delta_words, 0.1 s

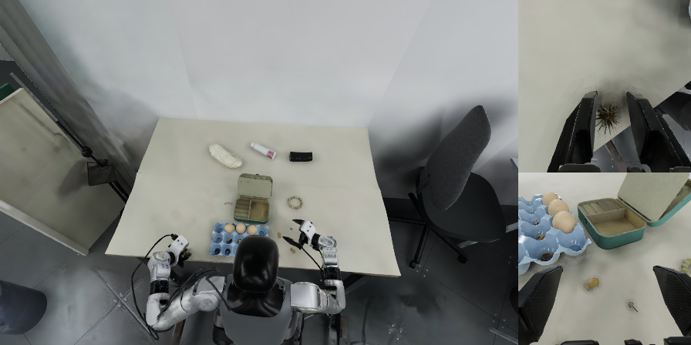R 145 1046 425, -81 31 50, 53 0 85, 82. L -282 1107 348, 39 79 48, 78 0 -63, 27. Camera 1119, 1 83 56, 100 -1 0

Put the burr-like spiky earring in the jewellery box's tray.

R right 0 L left 13 near 11 tipnear 1 ccw 1 tipleft 1 close 12
